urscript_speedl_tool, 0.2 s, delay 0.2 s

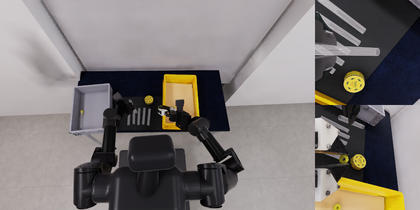R 37 1207 498, -47 65 60, 88 35 31, 22. L -168 1259 507, 15 92 37, 77 -34 53, 18. Camera 1385, 1 92 39, 100 -1 0

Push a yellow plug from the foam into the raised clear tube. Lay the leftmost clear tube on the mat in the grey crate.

speedl(in_tool([-0.021, -0.162, 0.039, 0.26, 0.40, 0.22]), a=5) # right
rq_move(224) # right
speedl(in_tool([-0.021, 0.075, -0.018, -0.07, -0.15, -0.57]), a=5) # left
rq_move(236) # left
